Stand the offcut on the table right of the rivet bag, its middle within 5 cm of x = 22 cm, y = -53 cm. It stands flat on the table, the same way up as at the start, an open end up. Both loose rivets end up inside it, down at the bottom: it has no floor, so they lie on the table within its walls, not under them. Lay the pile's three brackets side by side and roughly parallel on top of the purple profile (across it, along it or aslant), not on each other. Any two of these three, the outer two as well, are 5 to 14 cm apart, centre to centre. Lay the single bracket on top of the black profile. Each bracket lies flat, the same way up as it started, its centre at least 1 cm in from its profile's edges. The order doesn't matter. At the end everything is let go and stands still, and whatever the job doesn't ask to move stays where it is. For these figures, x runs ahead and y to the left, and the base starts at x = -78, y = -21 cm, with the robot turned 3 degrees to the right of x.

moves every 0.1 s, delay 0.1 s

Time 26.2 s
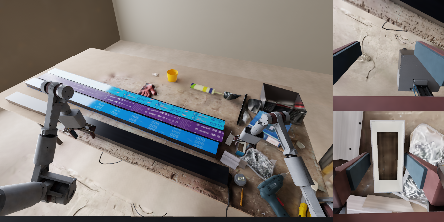C545 R615695367509598518589500454048e629642272 L399655355499600504600501501079e392637292 E500545

R500501500500500500460
R500500500500500500460
R500500500500500500460
R500494500
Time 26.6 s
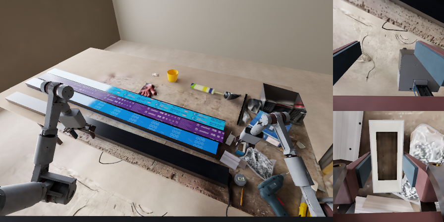C545 R615695368509598519589500454042e629642272 L399655355499600504600501501079e392637292 E500545

R500488500
R500486500
R500485501
R500489501
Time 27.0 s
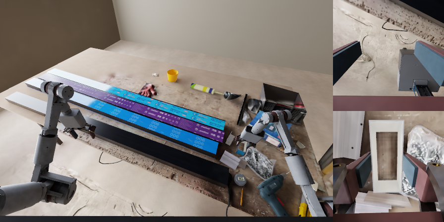C545 R615691367510598518589499454042e629641273 L399655355499600504600501501079e392637292 E500545

R500489501
R500487500
R501486501
R501486501
